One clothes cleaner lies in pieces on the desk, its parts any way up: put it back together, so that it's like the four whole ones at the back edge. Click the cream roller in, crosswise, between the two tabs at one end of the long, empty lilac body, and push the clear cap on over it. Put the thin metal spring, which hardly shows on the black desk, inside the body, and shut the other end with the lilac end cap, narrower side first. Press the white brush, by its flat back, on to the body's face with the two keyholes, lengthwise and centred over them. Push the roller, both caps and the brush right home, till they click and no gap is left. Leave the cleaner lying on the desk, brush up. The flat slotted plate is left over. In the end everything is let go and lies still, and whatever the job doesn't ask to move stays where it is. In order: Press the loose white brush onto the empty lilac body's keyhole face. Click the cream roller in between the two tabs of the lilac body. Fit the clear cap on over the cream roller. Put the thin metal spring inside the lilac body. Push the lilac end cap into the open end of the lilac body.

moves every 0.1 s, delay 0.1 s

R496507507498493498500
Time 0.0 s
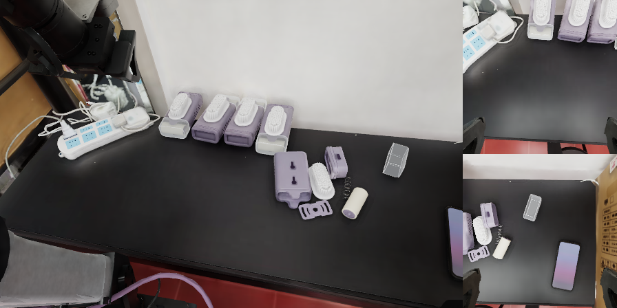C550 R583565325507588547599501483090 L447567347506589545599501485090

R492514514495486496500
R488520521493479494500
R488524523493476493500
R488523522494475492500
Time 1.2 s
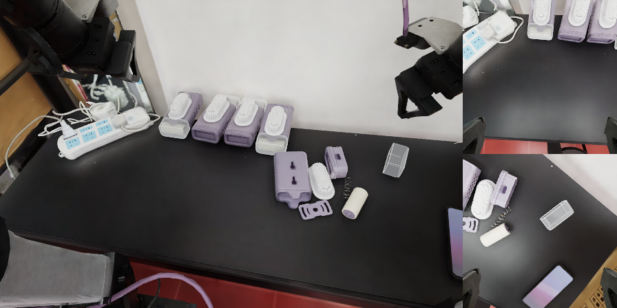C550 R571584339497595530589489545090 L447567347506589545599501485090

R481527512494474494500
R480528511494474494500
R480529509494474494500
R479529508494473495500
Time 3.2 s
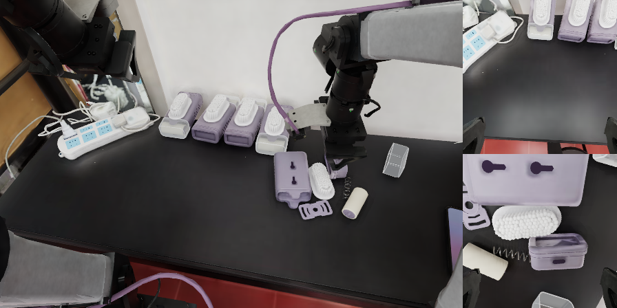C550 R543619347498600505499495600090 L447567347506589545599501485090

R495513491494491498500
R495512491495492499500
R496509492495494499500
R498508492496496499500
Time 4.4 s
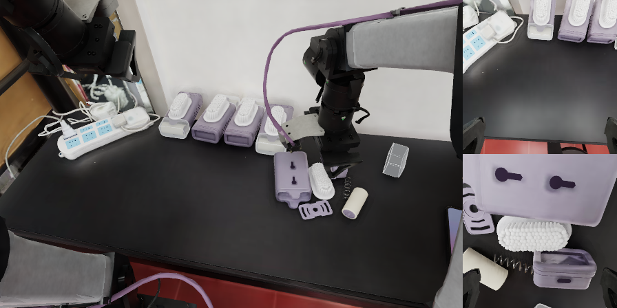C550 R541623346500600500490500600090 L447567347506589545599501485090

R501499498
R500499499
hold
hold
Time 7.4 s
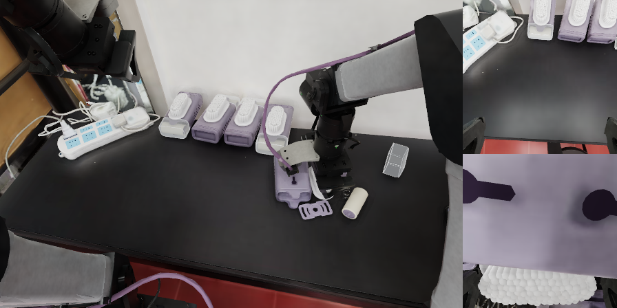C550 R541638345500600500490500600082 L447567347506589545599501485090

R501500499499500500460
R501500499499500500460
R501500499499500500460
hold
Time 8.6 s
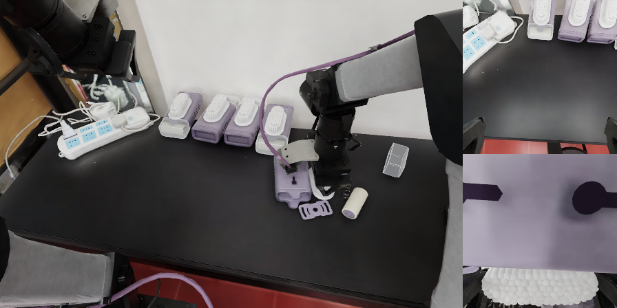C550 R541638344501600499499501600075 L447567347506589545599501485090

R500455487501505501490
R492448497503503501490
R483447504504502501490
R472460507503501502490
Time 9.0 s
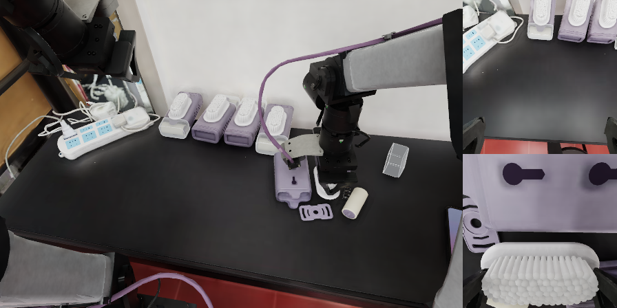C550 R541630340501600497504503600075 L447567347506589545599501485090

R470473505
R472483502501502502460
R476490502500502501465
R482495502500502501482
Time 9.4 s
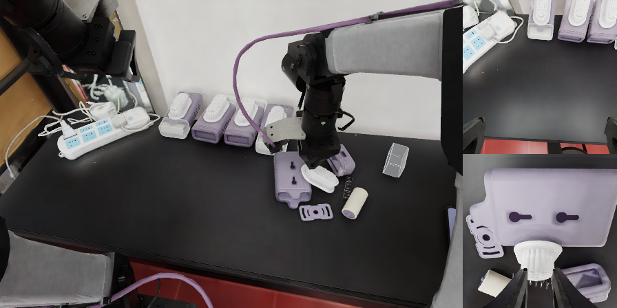C550 R532622343500600500503500600009 L447567347506589545599501485090

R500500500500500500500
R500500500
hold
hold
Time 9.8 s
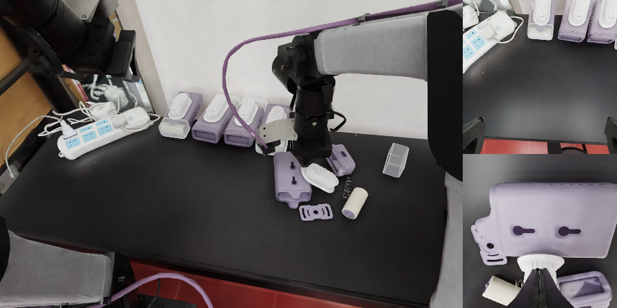C550 R530622342501600498504502600000 L447567347506589545599501485090

hold
R504496501501501508540
R509493501502503516540
R511491502503503523540
R508485506507503528521
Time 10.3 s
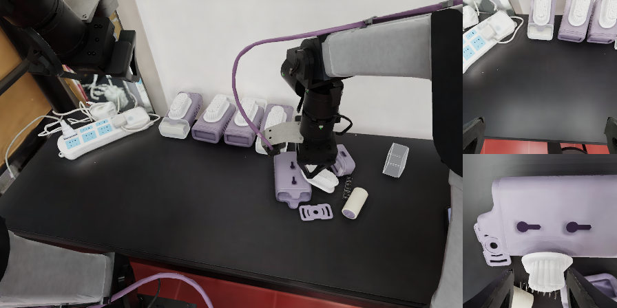C550 R533625341495600494507506600043 L447567347506589545599501485090

R501486509509501530512
R498490508510500531500
R499499508510499532500
R499502509510499531500
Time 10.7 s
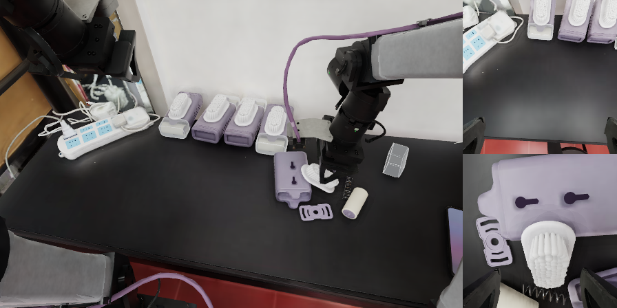C550 R539626340471596496513508599059 L447567347506589545599501485090

R496497511511498524500
R492497512511497520500
R491500510509497516500
R492504507507498514500
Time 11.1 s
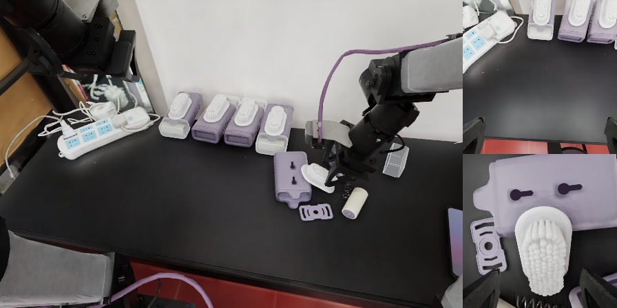C550 R541628340452588501513506599059 L447567347506589545599501485090

R496506506506499512500
R497504506505499511500
R496503506505499509500
R496503506505499507500
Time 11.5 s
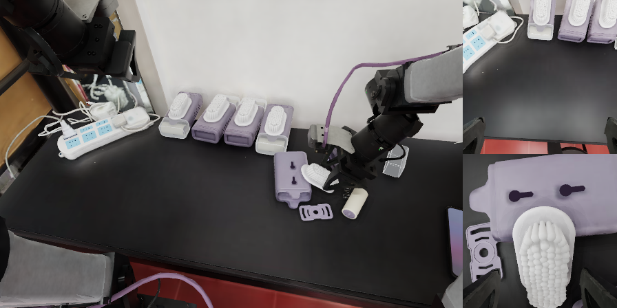C550 R540631341445584502513506599059 L447567347506589545599501485090

R496504504504499505500
R497502504504499504500
R497499505504499504500
R497497504504499504500
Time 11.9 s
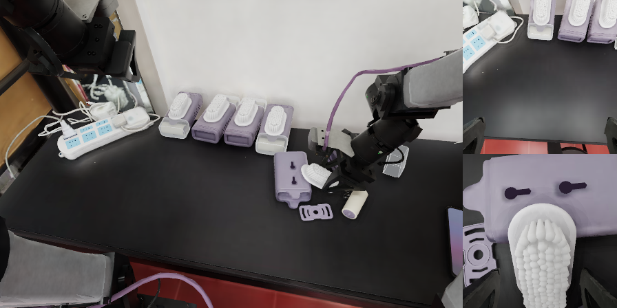C550 R540633341444583503513505599059 L447567347506589545599501485090

R497497504503499504500
R497497503503499504500
R497497503503499504500
R498497503502500503500
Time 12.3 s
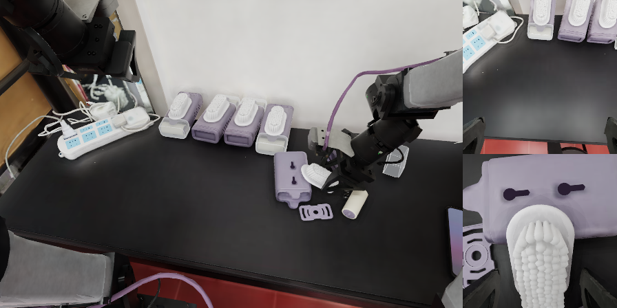C550 R540633341443582504512504599059 L447567347506589545599501485090

R498498502
R499499501
hold
hold
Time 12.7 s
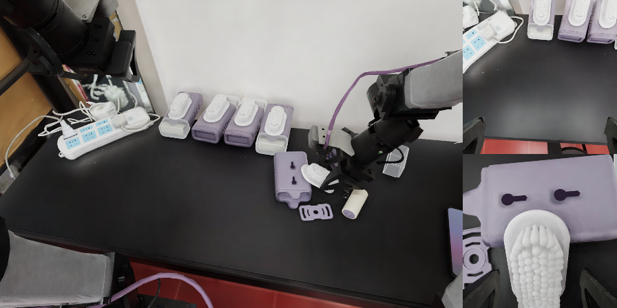C550 R539633342441580505512502599059 L447567347506589545599501485090

hold
hold
R500500500500500500460
R500500500500500500460
R500500500500500500460
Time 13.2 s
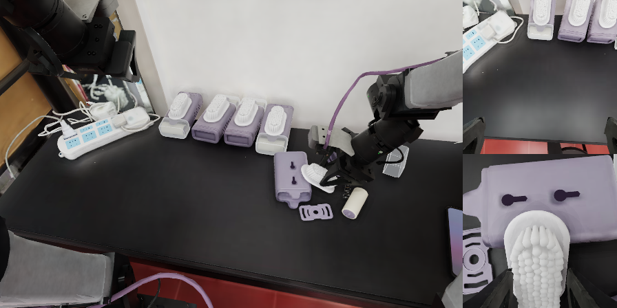C550 R539633342440580505512502599033 L447567347506589545599501485090

R500500500500500500473
R500500500500500500474
R500500500500500500474
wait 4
R499494500497507497490
R497488500494514495490
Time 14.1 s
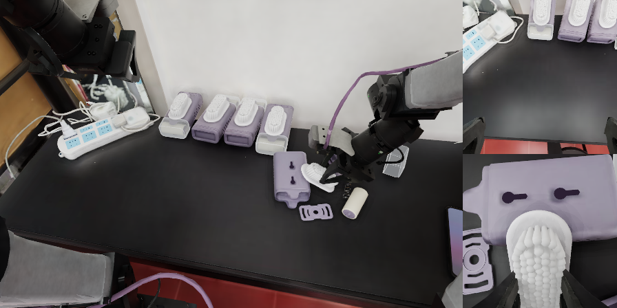C550 R539633342440580505512503599027 L447567347506589545599501485090

R496483501492521493490
R495478502492524491490
R495477505492527491490
R496480506491528490490
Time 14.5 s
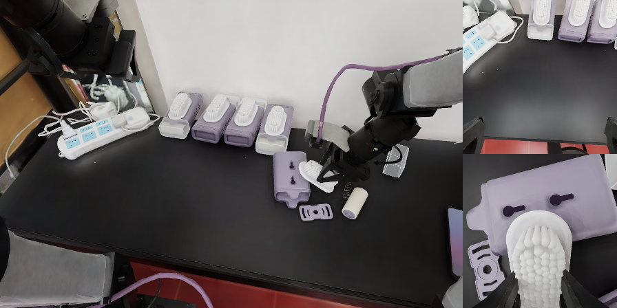C550 R537629341445583508528510595026 L447567347506589545599501485090

R496484505490530490490
R495485505490530490490
R494484506491530490490
R494483508492531490490
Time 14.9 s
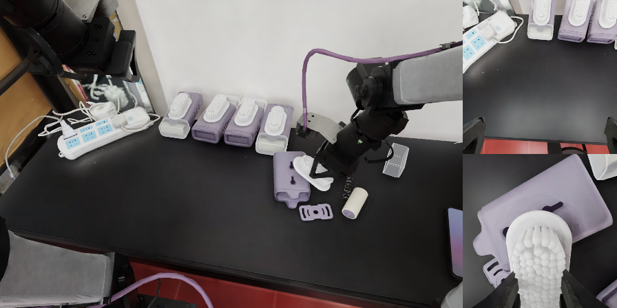C550 R534626340455589510552517584026 L447567347506589545599501485090

R494482510493531490490
R493482511494531490490
R493483511494531489490
R493485510494531489490
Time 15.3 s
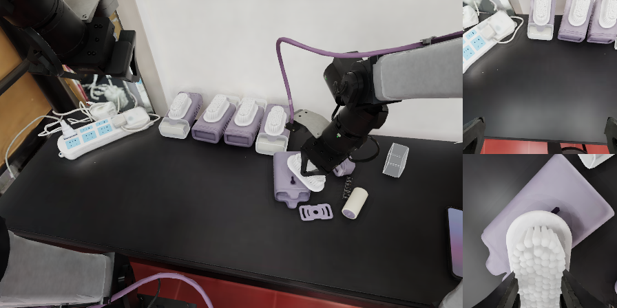C550 R530625340465593510572520566026 L447567347506589545599501485090

R494489509493531489490
R495494508492531489490
R497499506491531489490
R497501505491531489490
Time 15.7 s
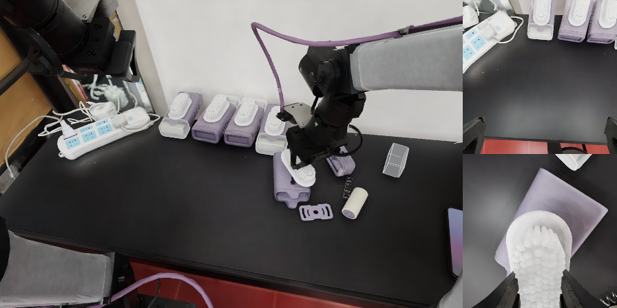C550 R525622342477597509590518540026 L447567347506589545599501485090

R500499505495523491490
R500499505496522491490
R500499505496523491490
R499499506497520492490
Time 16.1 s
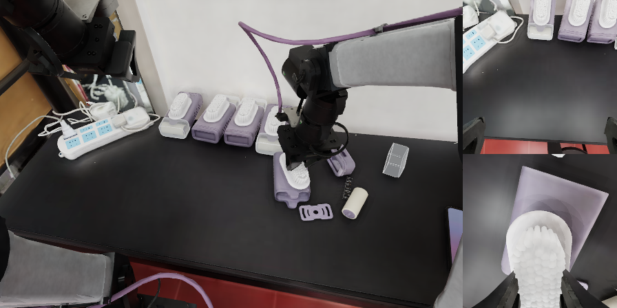C550 R524624342484599505597515521026 L447567347506589545599501485090

R499500506496520492490
R501501506496521491490
R501501506496519491490
R502499504499513493490
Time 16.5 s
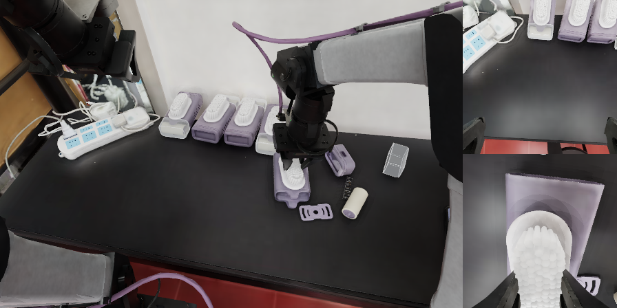C550 R522626343490599500599510500026 L447567347506589545599501485090

R503496503500508494490
R504496503501505495490
R503496503502503495490
R503496505503502495490
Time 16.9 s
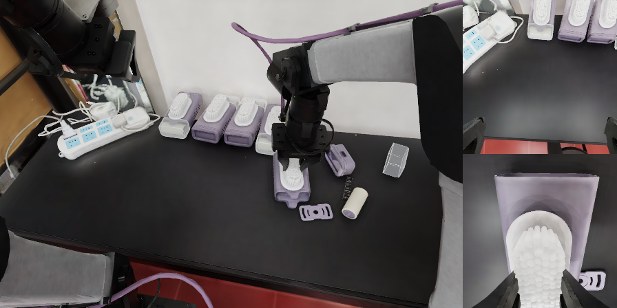C550 R522626343491600499599509495026 L447567347506589545599501485090

R503496505503501496490
R502496505502501497490
R501497504
R500498503
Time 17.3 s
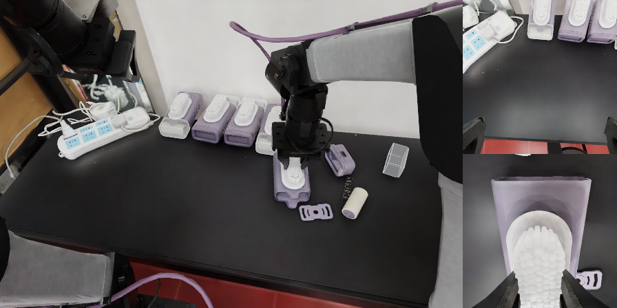C550 R523625344494600501600506494026 L447567347506589545599501485090

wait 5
R499502500
R499505500500500499490
R499508500
R499509500
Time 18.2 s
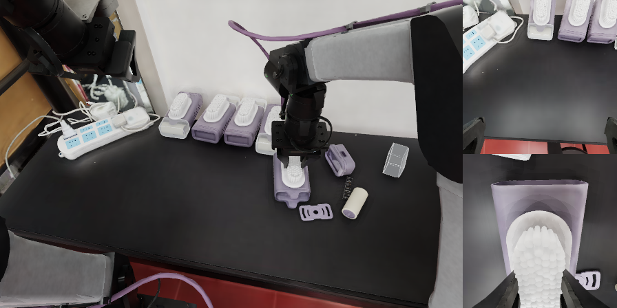C550 R523626344495600501600505493027 L447567347506589545599501485090

R500510501
R501510501
R501509500
R501509499
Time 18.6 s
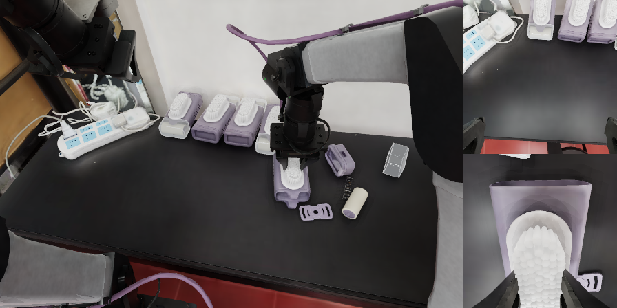C550 R522627344496600500600504493027 L447567347506589545599501485090

R501509499
R501509499
R501509499
R501509499
R501508500
R501507500
R501506500
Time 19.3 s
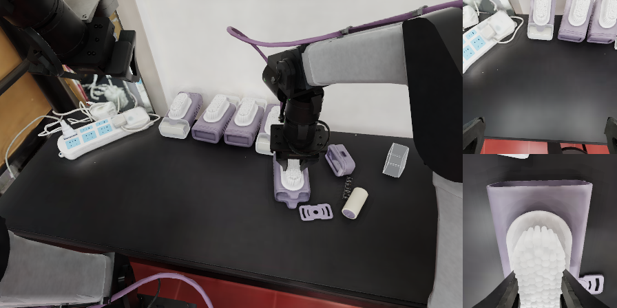C550 R522628344496600501600504493027 L447567347506589545599501485090

R501504500
R501504499
R501503500
R501503500
R501503500
R501503499
R501503500
R501503500
R501503500
R501503500
R501503500500499500535
R501503500500499500536
R501503500500499500528
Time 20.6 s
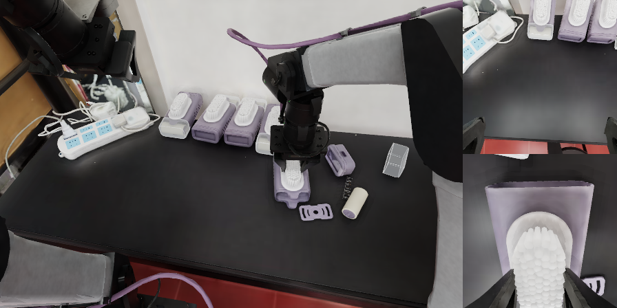C550 R523629344496600501600504493046 L447567347506589545599501485090

R500497501
R500494501
R500494501
R500495501
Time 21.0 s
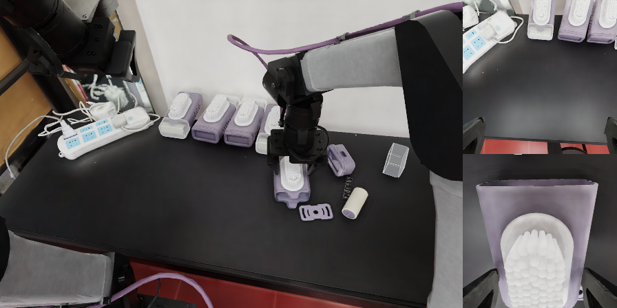C550 R523630343496600500600504493061 L447567347506589545599501485090

R499486501 L512506506496501499500
R499478501 L525512512493502498500
R499475502 L527514513492501497500
R505472500502498503528 L528515514492499498500
